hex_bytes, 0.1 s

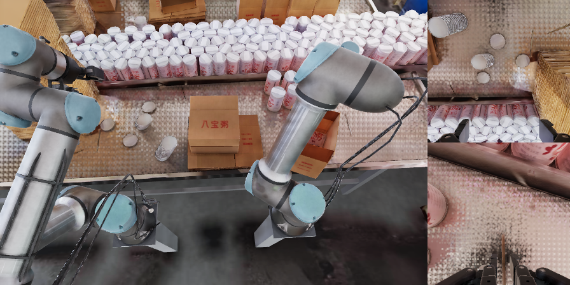R 487 996 796, -5 99 13, 94 0 35, 20. L -413 597 542, -4 87 49, -100 -1 -5, 88. Camera 1020, -2 88 47, 100 2 0

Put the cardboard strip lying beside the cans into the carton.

8007FE80B800800800C59800800800800800800000
